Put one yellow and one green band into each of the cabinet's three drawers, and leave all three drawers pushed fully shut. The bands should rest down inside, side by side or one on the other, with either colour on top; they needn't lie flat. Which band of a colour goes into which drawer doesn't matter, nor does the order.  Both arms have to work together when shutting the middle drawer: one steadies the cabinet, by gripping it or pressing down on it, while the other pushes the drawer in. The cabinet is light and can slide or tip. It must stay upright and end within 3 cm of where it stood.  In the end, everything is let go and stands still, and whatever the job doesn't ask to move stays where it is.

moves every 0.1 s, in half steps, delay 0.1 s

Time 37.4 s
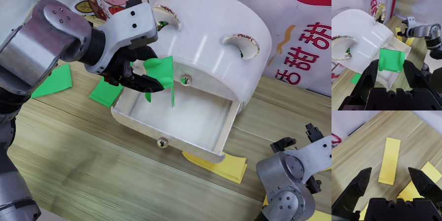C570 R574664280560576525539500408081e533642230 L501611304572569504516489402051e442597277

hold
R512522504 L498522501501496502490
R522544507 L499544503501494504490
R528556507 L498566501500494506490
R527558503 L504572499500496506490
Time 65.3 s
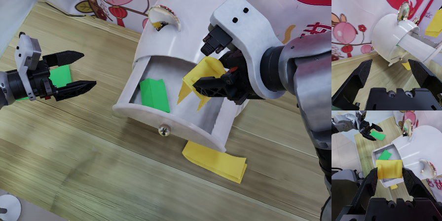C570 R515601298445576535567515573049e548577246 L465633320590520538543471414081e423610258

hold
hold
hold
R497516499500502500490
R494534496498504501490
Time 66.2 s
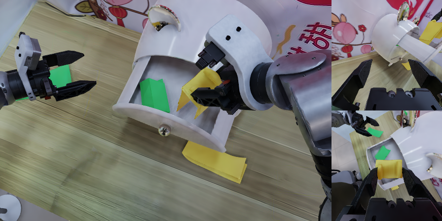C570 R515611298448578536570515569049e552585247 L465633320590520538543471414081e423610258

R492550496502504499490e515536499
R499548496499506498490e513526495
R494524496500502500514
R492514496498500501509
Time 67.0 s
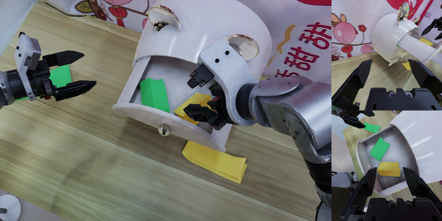C570 R514622297450578537573515567058e554592247 L465633320590520538543471414081e423610258

hold
hold
R500472500501498502500
R500442500501494502500
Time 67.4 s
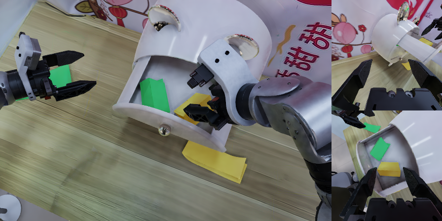C570 R514621297449578537572515568058e554592247 L465633320590520538543471414081e423610258

R503436501516486503500
R507450502529482502500
R501472491548472502500
R487482481558462502500
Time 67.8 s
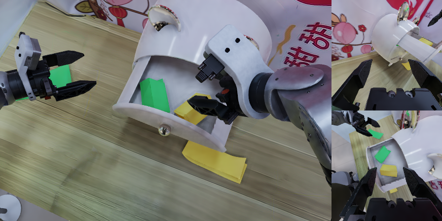C570 R515611297445573541567509574058e557588244 L465633320590520538543471414081e423610258

R479488472566458501500
R473486467572458499500
R470488464574460494479
R470490464576462491479
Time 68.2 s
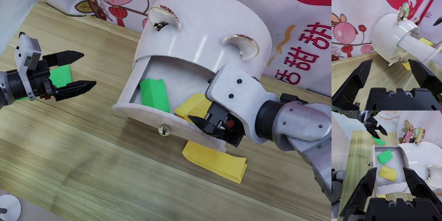C570 R513612292435557550549481585053e566596235 L465633320590520538543471414081e423610258

R470494466576466487488
R473498467577470482500
R474504469577476478500
R472512470578480475500
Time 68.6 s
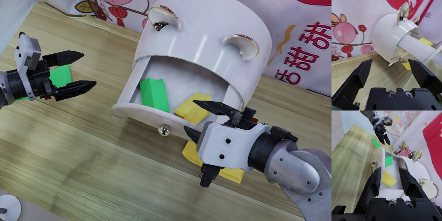C570 R510613286429539558531443576037e571604226 L465633320590520538543471414081e423610258

R473528472575488472500
R471534474575492472500
R475538479568500471500
R479540482564506472500
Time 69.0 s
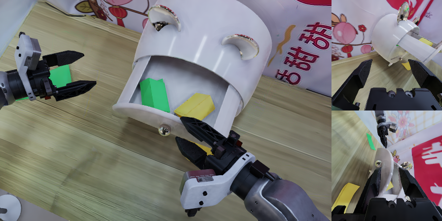C570 R506618282430523568515412546037e572610221 L465633320590520538543471414081e423610258

R483534489555514471500
R489530493549522471500
R496518500539526473500e472562510
R503512501530530476500e466564511
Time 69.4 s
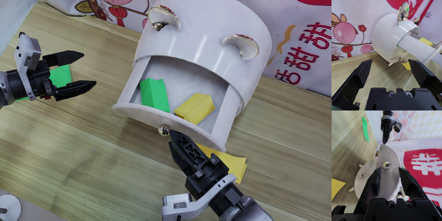C570 R503625281439512578500401516037e569617222 L465633320590520538543471414082e423610258

R507504502519526482500
R508498499515522488500
R505500496507514495500
R502498495503506501500
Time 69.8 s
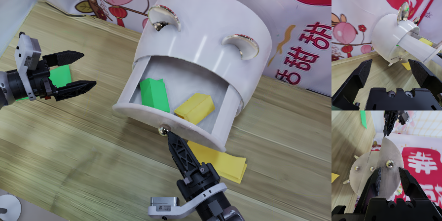C570 R503626282451509587490401505037e565625224 L465633320590520538543471414082e423610258

R502500495
R500500496
R498500494
R498500494
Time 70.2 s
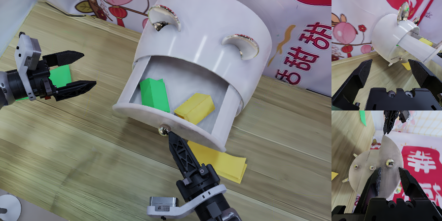C570 R504626282453509588489401504037e564625224 L465633320590520538543471414082e423610258

R496498495
R497496497
hold
hold
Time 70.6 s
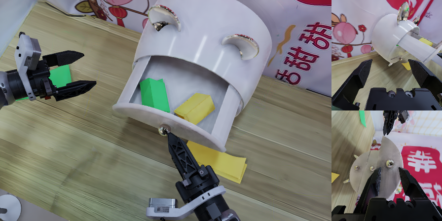C570 R503626282453509588490401505037e564626224 L465633320590520538543471414082e423610258

hold
hold
R507500512 L474520512493488511500
R512502526 L448540521489476521500
R519506544 L414566532480458533500
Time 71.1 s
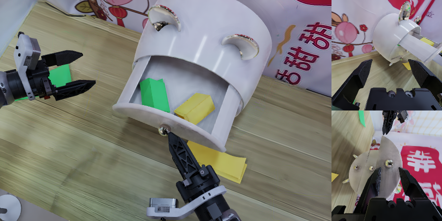C570 R503626282453508588491401504037e564626224 L465634320590521539544471415082e423610258

R523506556 L395582534476448539500
R530504576 L385586534473442542460
R540502592 L382586533473438542460
R543502593 L381584525472434540460
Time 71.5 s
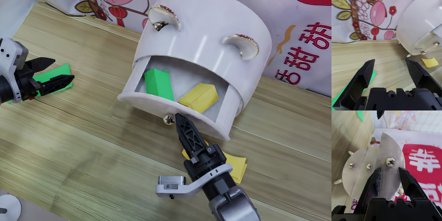C570 R507626292452508587490401504037e565622226 L447647327565547560575475438059e422608257

R541500587 L385580517472432538460
R533498567 L393570504474430533463
R526496552 L398564495475428531478
R521494539 L413556483479426523500
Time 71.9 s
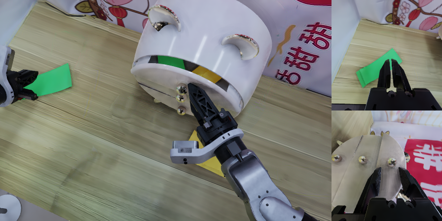C570 R512627304452509587489401505037e565619230 L427659331524567571597489477001e422608257

R520492535 L428546480481426518500
R515490524 L447534477485426512500e500538489
R513490517 L461530476488426507500e505550492
R512488491503504501508 L479516484494440500500
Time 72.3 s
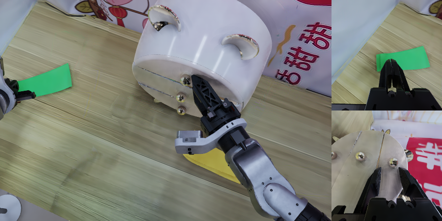C570 R514628308451510587489401505037e564618231 L414668328485575565597500523000e422611257

R514488469502502499508 L486502497498454501500
R509526456499500496505 L499504498499476498500
R499562456495494493500e505528462 L504504499500490500500
R497600469493496492500e490540474 Le505522496
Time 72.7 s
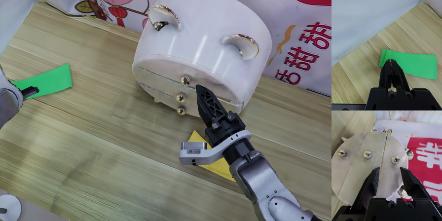C570 R516630303452511587489401506045e566618228 L411669326470576558589500547000e424617256

R499612481494498489500 L506504500e507526495
R502616495493500488500
R504622499493502486500 L496496501
R501594508499502485500
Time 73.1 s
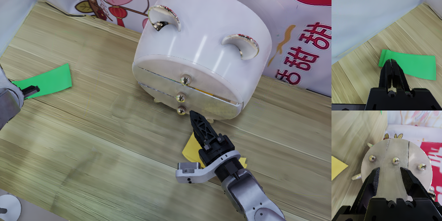C570 R514651298451519585483402512045e563626225 L412669326469576558588500548000e424619256

R499568515505504485500
R503534514505502490500
R508516510502504495500
R510504505
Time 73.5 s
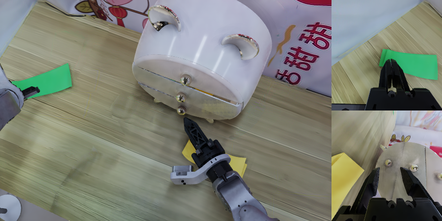C570 R513662300453521586477403511045e558631227 L411669326468576557588501547000e424620256

R506500504
R503500503
R503500503
R501500504
hold
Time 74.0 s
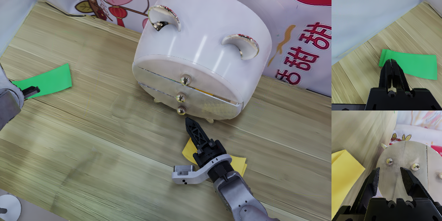C570 R514662300454521586476403510045e558631227 L412669326469576557588501547000e424620256

hold
hold
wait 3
L500520500
L498538501
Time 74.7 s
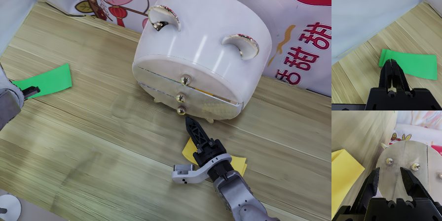C570 R514662300454521586476403510045e558631227 L412669326469576557588500547000e425620256

L496544500
L490536497
L492520496
L493510498
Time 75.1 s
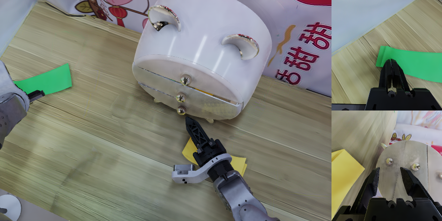C570 R514662300454521586476403510045e558631227 L412675327469576558588500547000e427623257

L495506498
L497506497
L505506483
L513506472
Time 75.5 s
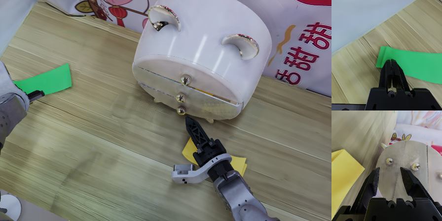C570 R514662300454521586476403510045e558631227 L412675327469575558588500547000e427623257

L523504459
L533504458
L538504454
L542506452500502494500
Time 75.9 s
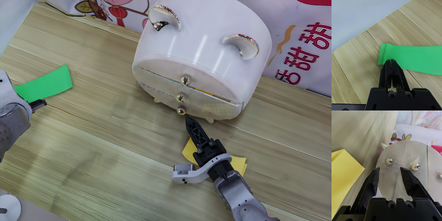C570 R514662300454521586476403510045e558631227 L413675322466574558588503548000e424624252

L540506453498502494500e496522455
L539506456498502494500e499524458
L526504471
L513504482
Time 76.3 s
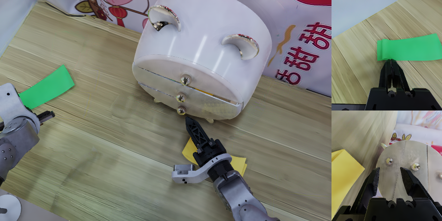C570 R514662300454521586476403510045e558631227 L419675314468575558588500548000e423626244

L505506490
L504506492
L502486493
L502464493
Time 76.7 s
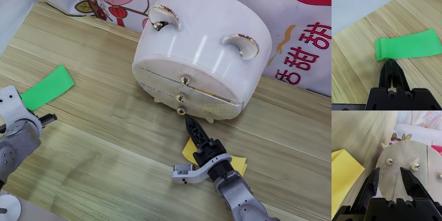C570 R514662300454521586476403510045e558631227 L420675313468575558588501547000e422626243

L504458499497526497540
L508460510500550496540
L512470515500568496540e478448499
L511474519500574496540e486454507
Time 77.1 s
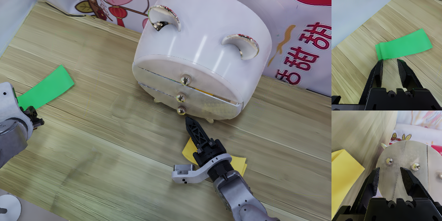C570 R514662300454521586476403510045e558631227 L421670313481577561595500530036e419619242

L504474518497574499539
L500474513496574501525
L503476508492572503509
L501480502491570505500
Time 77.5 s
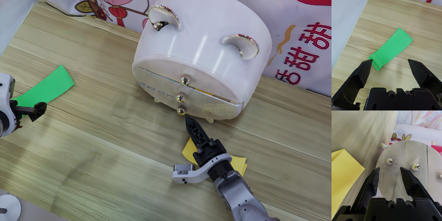C570 R514662300454521586476403510045e558631227 L425665316512577562599498484081e418611245

L496490500491556510500
L493500498493542511500
L490506497495522508500
L489504498496510506500
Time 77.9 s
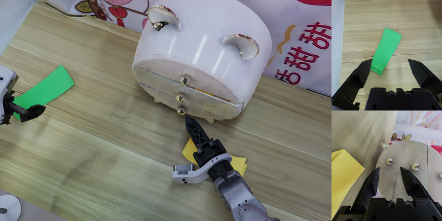C570 R514662300454521586476403510045e558631227 L426663316528580553589499455081e419608250

L489500498
L492496501
L492494503
L492494503
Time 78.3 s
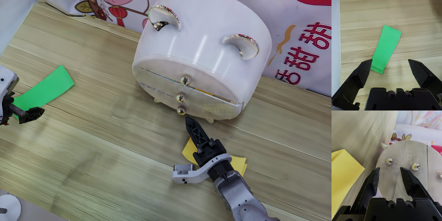C570 R514662300454521586476403510045e558631227 L426664315529582550587500450081e419608251

L495496504
L496496501
hold
hold
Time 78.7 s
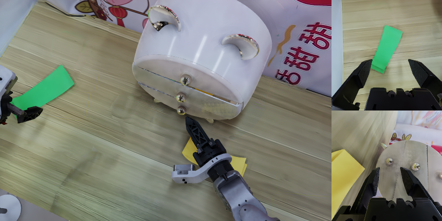C570 R514662300454521586476403510045e558631227 L425664315528582551587501451081e419607251

hold
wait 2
R494504517 L501512508
R485506533 L500522517502502499500
R482508539 L493540522501504502500
